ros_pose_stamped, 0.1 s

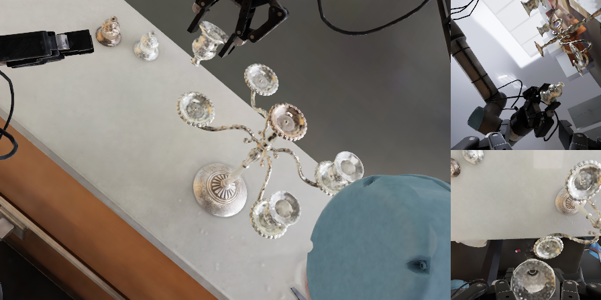R 492 -114 297, -46 18 -87, -44 -89 5, 50. L 410 39 302, 39 -88 27, 55 -1 -83, 63. Camera 0 -1 847, 50 -25 -83, 15 -92 36
right_pose: {position: {x: 0.4919, y: -0.1137, z: 0.2974}, orientation: {x: -0.940, y: 0.228, z: 0.252, w: 0.032}}
right_gripper: {position: 0.0500}
left_pose: {position: {x: 0.4099, y: 0.0390, z: 0.3015}, orientation: {x: 0.033, y: 0.603, z: -0.711, w: 0.360}}
left_gripper: {position: 0.0629}

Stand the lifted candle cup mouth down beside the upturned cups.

right_pose: {position: {x: 0.4549, y: -0.0338, z: 0.3107}, orientation: {x: -0.881, y: 0.220, z: 0.416, w: 0.042}}
right_gripper: {position: 0.0098}
left_pose: {position: {x: 0.4099, y: 0.0390, z: 0.3015}, orientation: {x: 0.034, y: 0.602, z: -0.711, w: 0.360}}
left_gripper: {position: 0.0623}
